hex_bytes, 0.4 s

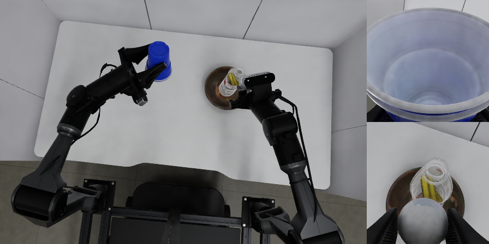R 193 732 220, -15 74 65, 97 -1 23, 36. L -67 584 254, 86 -23 45, -41 21 89, 55. Camera 1017, 0 99 16, 100 0 0

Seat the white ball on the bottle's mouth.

80F81F7F67F081E81CAE980080080080080080075C
